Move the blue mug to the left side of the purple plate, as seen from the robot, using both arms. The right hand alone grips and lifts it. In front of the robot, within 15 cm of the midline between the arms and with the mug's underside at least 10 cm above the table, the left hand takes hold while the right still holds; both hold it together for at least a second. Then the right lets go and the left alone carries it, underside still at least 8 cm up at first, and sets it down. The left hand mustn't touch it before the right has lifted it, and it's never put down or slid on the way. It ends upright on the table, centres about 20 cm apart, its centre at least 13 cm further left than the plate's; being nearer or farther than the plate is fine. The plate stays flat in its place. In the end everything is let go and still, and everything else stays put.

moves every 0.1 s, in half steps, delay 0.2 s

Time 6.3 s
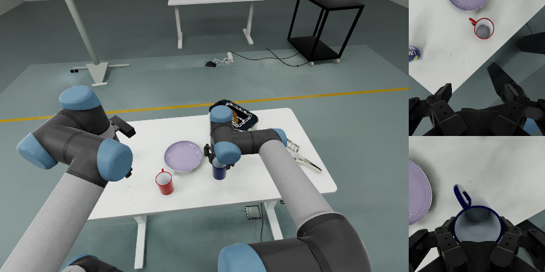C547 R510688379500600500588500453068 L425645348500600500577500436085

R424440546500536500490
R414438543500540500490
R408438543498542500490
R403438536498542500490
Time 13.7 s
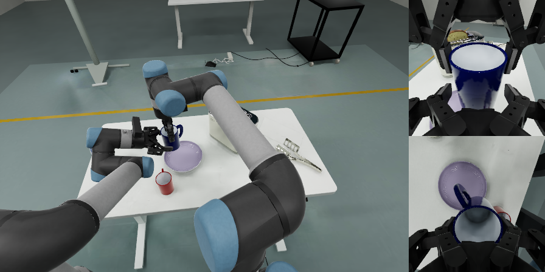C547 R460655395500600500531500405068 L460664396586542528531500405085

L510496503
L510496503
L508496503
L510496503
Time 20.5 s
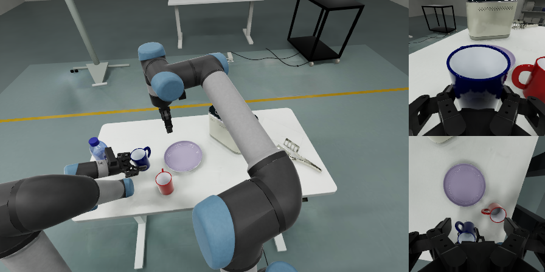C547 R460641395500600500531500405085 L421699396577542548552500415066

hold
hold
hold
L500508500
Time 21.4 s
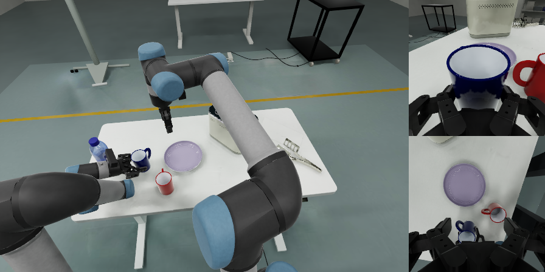C547 R460641395500600500531500405085 L421702396577542548552500415066

L500516498
L500516498
L500514500
L500514500
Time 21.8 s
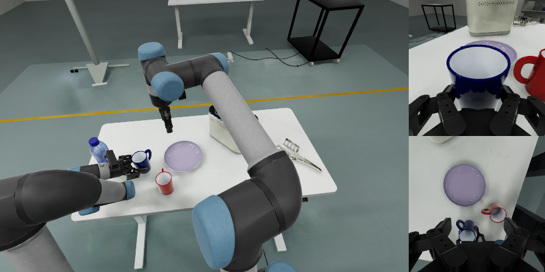C547 R460641395500600500531500405085 L421705396577542548552500415066

L500512500
L500512500
L500510500
L500508500
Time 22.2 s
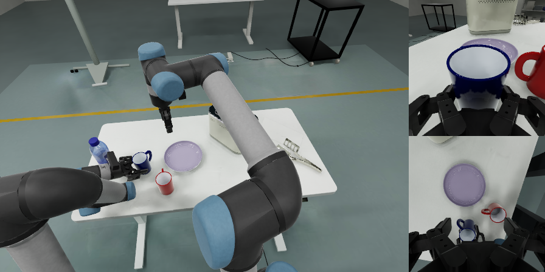C547 R460641395500600500531500405085 L421707396577542548552500415066

L500508498
L500506498
L500508498
L500506500
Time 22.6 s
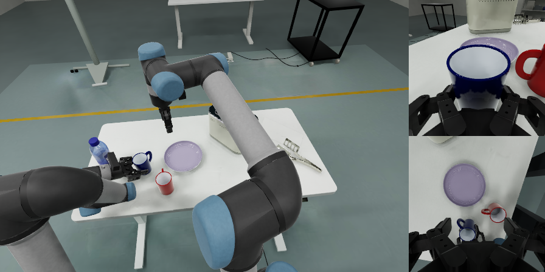C547 R460641395500600500531500405085 L421708396577542548552500415066

L500508500
L500506500
L500508500
L500506500
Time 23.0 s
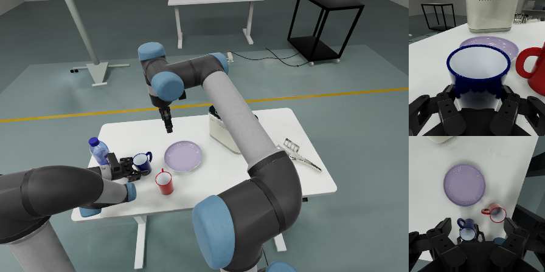C547 R460641395500600500531500405085 L421709396577542548552500415066

L500508500
L500506500
L500508500
L500506500
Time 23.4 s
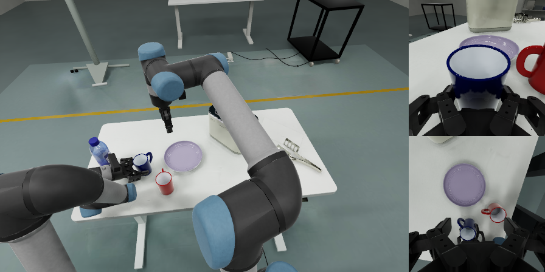C547 R460641395500600500531500405085 L421710396577542548552500415066

L500504500
hold
hold
hold
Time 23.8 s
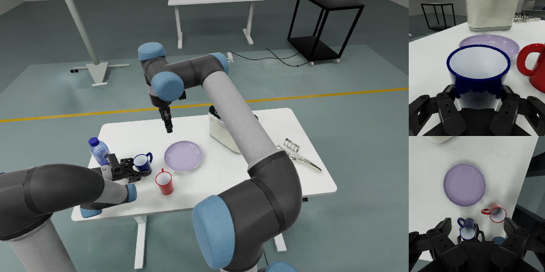C547 R460641395500600500531500405085 L421711396577542548552500415066

L500500500498500500518
L500500500498500500518
L500500500500500500518
L500498500502500500514
L494496496
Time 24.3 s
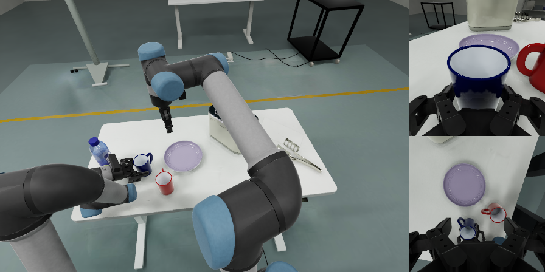C547 R460641395500600500531500405085 L421711396577543547552499415077

L487494491
L479488486
L477486486
L475484484
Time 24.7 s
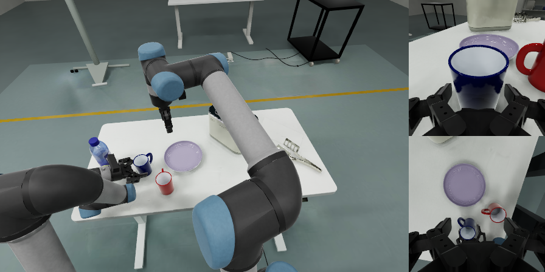C547 R460641395500600500531500405085 L420710395577542548553500415085

L477486484
L485488489
L487488489
L483484487
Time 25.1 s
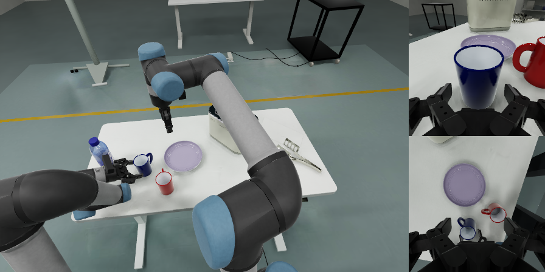C547 R460641395500600500531500405085 L416708392577542548553500415085

L481478482
L485474483
L493472483
L495470484
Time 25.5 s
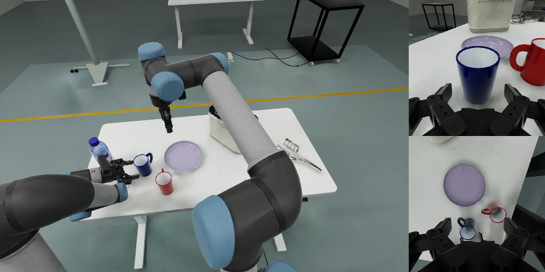C547 R460641395500600500531500405085 L413706390577542547553500415085

L497470484
L497470484
L499480490
L500490494
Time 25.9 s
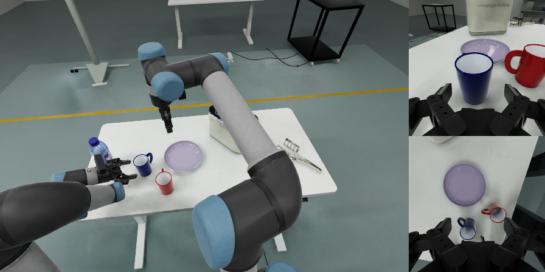C547 R460641395500600500531500405085 L412701387577542548553500415085

hold
hold
hold
hold
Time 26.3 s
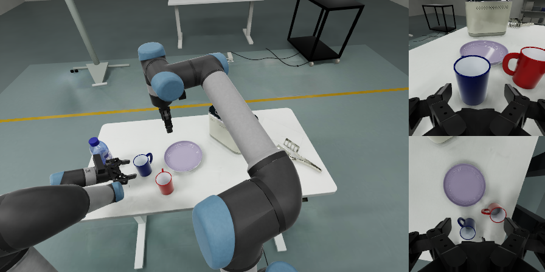C547 R460641395500600500531500405085 L412699386577542548553500415085

hold
hold
hold
hold
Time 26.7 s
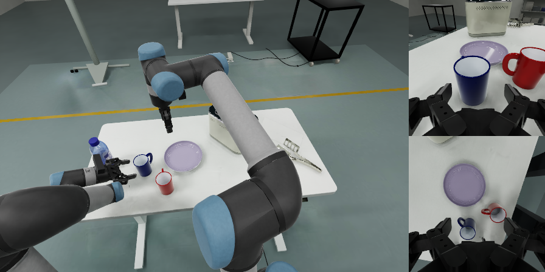C547 R460641395500600500531500405085 L412699386577542548552500415085

hold
hold
hold
hold
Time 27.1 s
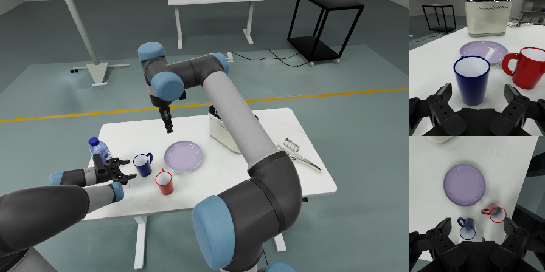C547 R460641395500600500531500405085 L412699386577542548552500415085

hold
hold
hold
hold
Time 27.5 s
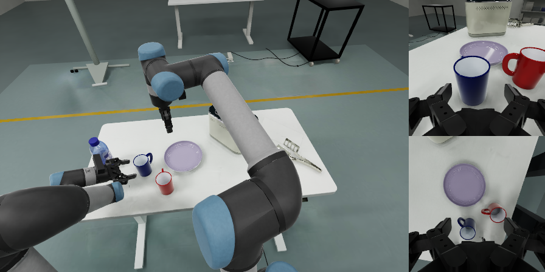C547 R460641395500600500531500405085 L412699386577542548552500415085

done
